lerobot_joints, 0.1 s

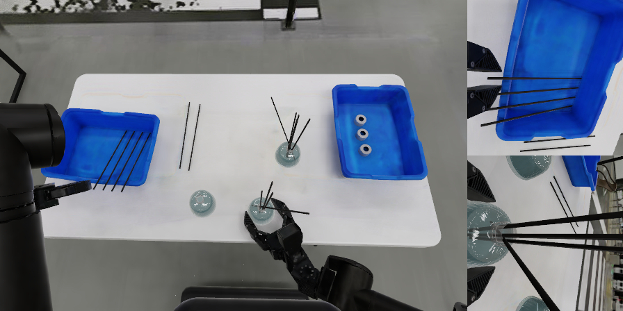R joints -4 -49 65 -115 -34 -1 -35, 344 -43 22, 80 44 -42, 48 -88 0, 80. L joints 60 174 -45 -125 -175 -34 -63, 368 433 127, 47 -26 -84, 4 -95 32, 17. Camera 151 -1 856, 39 4 -92, 3 -100 -3
{"right_j1.pos": -4.1, "right_j2.pos": -48.7, "right_j3.pos": 65.2, "right_j4.pos": -115.4, "right_j5.pos": -33.9, "right_j6.pos": -0.6, "right_j7.pos": -34.7, "right_grip.pos": 78, "left_j1.pos": 59.7, "left_j2.pos": 173.6, "left_j3.pos": -44.7, "left_j4.pos": -125.4, "left_j5.pos": -174.8, "left_j6.pos": -33.6, "left_j7.pos": -63.3, "left_grip.pos": 17}

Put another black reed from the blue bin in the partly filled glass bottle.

{"right_j1.pos": -4.1, "right_j2.pos": -48.7, "right_j3.pos": 65.2, "right_j4.pos": -115.4, "right_j5.pos": -33.9, "right_j6.pos": -0.6, "right_j7.pos": -34.7, "right_grip.pos": 58, "left_j1.pos": 62.4, "left_j2.pos": 174.1, "left_j3.pos": -43.4, "left_j4.pos": -124.3, "left_j5.pos": -171.8, "left_j6.pos": -34.0, "left_j7.pos": -63.8, "left_grip.pos": 16}
